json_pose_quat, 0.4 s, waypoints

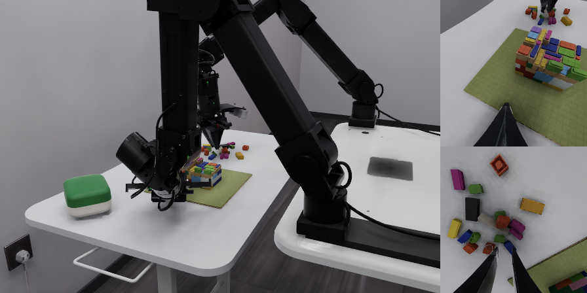R 365 -108 40, -8 -12 -99, -81 59 0, 19. L 346 156 16, 34 -75 -57, -91 -42 1, 0. Camera -72 841 409, 38 -86 -34, -91 -40 0
{"right": {"position": [0.365, -0.108, 0.040], "rotation": [0.063, 0.454, -0.888, 0.034], "gripper": 0.019}, "left": {"position": [0.346, 0.156, 0.016], "rotation": [0.254, 0.749, -0.473, 0.388], "gripper": 0.000}}

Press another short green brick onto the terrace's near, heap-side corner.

{"right": {"position": [0.369, -0.121, 0.038], "rotation": [0.046, 0.349, -0.936, 0.016], "gripper": 0.020}}
